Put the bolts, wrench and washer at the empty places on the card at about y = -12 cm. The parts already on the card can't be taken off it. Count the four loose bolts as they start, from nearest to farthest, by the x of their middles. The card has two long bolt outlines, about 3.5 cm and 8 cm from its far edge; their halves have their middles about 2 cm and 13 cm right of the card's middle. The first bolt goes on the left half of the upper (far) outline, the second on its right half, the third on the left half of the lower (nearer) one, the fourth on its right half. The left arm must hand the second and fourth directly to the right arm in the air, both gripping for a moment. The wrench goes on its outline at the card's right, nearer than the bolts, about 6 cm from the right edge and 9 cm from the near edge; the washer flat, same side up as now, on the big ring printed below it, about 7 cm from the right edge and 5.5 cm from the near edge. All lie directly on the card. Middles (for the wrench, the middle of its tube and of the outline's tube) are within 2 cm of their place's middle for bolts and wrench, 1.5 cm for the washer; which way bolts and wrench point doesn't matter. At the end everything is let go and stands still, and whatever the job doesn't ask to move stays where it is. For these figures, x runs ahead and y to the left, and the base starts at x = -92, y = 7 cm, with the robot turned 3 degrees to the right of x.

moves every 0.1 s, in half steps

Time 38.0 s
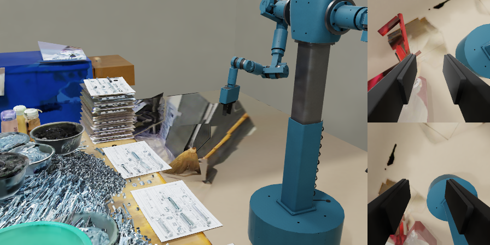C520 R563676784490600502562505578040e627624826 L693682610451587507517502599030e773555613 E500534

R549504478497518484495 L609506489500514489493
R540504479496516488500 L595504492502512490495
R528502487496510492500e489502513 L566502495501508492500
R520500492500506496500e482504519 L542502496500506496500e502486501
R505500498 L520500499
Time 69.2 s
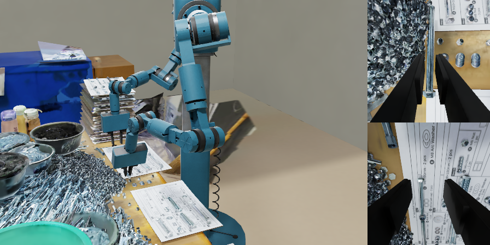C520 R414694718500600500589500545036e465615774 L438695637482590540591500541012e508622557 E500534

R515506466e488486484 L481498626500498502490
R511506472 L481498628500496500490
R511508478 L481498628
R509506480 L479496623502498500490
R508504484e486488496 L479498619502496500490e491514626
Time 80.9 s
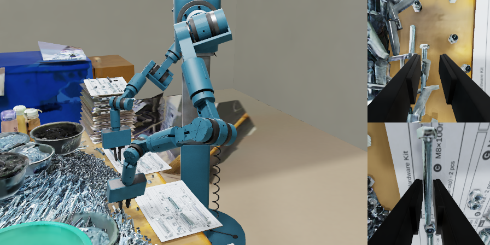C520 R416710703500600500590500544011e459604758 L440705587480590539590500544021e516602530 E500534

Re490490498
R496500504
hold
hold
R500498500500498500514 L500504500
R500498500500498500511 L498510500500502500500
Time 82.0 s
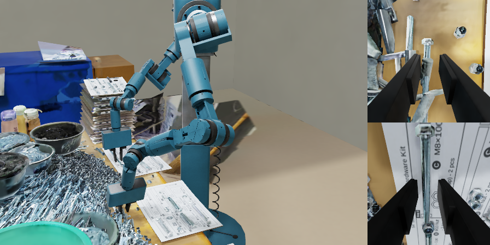C520 R416710704500600500589500545022e457603758 L440710587481590539590500543021e514604531 E500534

L500508500
L500504500500502500479
L500500502500502500479
L500500502500500500489
L500500500500500500489
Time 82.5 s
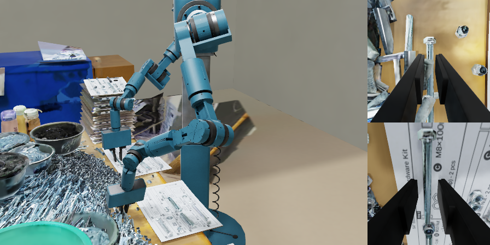C520 R416710704500600500589500546022e456603759 L440711587481590540590501543012e514604531 E500534

L500498500502500500489
R500480500 L500480500
R500460500 L500462498
R498454500 L500454498
R498454500 L500454500
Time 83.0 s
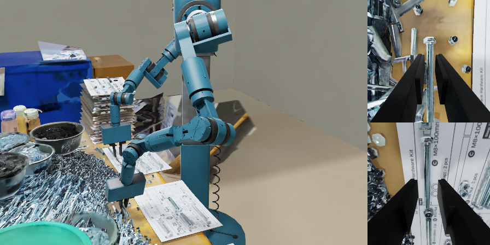C520 R416702703500600500589500545022e452602764 L440703588481590540591500542012e515601529 E500534

R498474500e480486513 L500474500
R498494500e488490504 L500494500
R498500504
hold
hold
R496492518 L498488518
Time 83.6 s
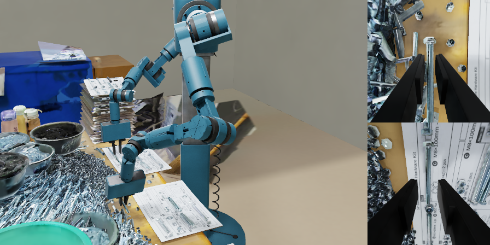C520 R416700704500600500589500546022e449601768 L440701588481590540591500542012e515601529 E500534

R489486536 L495478534
R478478573500502500506 L490472570
R471468601500502500506 L487472600
R467466613502502500507 L483482618
R469466609502500500505 L481494626
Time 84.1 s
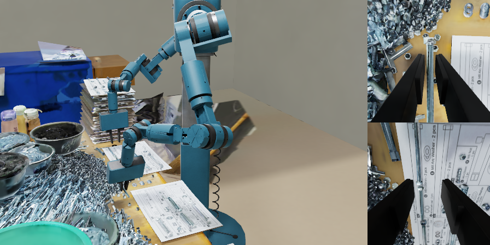C520 R410693726500600500589500545031e444601789 L437696610481590539590500543012e513612541 E500534

R476476581 L481498630500498502490
R483484556e505502548 L481498628
R493492526e507506522 L481498630e466548593
R500500504 L481498628e464540595
L483498626
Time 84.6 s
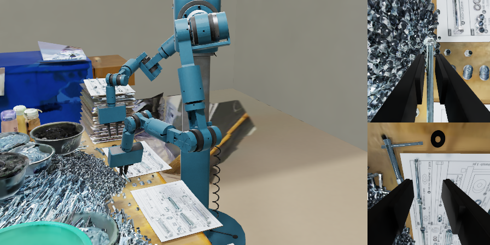C520 R406689736499600501590500544032e443601800 L432696644480590539590501543012e506626568 E500534

L483498630
L483498628
L483496628502498500490
L483496628
L483498628
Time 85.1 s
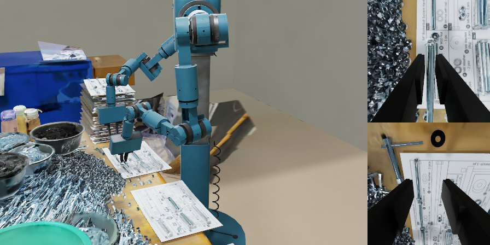C520 R406689736500600501590500545032e443601800 L428697678480590539590501544012e498631597 E500534

L483498626
L483498624
L485510606
L488522590
L490536566
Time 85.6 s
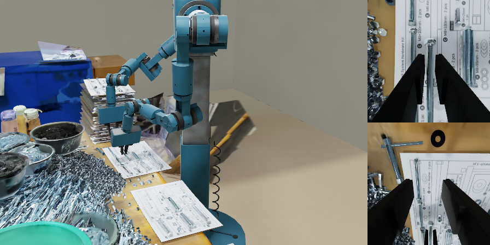C520 R406689736500600501590500545032e443601800 L424701706480590540590501544012e490628620 E500534

L495542548
L497536528
L500528516
L498516508
L498506502
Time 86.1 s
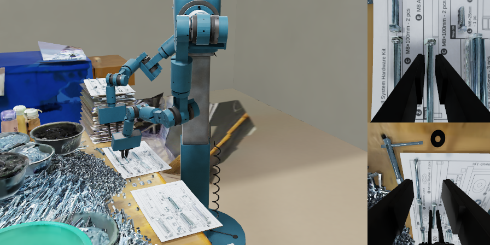C520 R406689736500600501590500545032e443601800 L423709712480590539590501544012e487625627 E500534

Le490498492
Le490498492
hold
hold
hold
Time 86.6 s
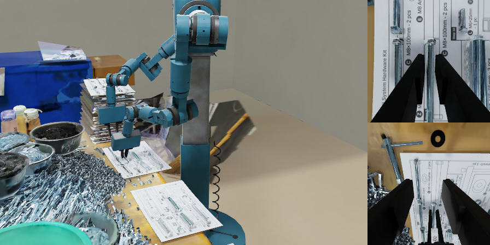C520 R406689736500600501590500545032e443601800 L423709712480590540590501544012e486625626 E500534

L500500500500498500514
L500500500500498500511
hold
hold
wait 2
L500484498
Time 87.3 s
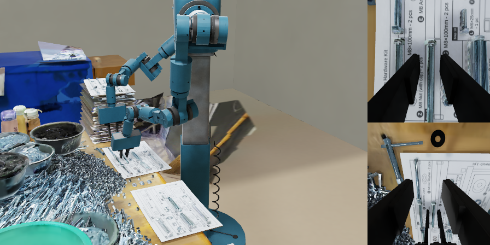C520 R406689736500600501590500545032e443601800 L423709712479590539590501544023e486625626 E500534

L500468498
L503462470
L507460442
L510476406
L513492382500502500500
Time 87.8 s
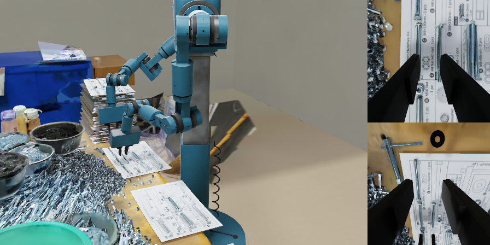C520 R406689737500600501590500544032e443601800 L423700700479589540589501545023e490629614 E500534

L515500370
L513498368
L513500366e540502401
L513498368e538494403
L513498370500502500500
